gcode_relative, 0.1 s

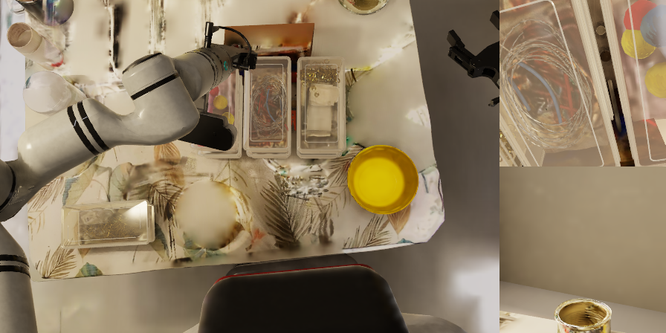R 419 -321 212, 92 27 -29, 29 -96 1, 64. L 473 35 137, 49 -23 -84, 37 93 -4, 16. Camera 147 -17 866, 17 7 -98, -10 -99 -9

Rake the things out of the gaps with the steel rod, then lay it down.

T2 G91 G1 X0.2 Y-1.6 Z1.2 A0.0 B0.3 C-0.3 S0.0
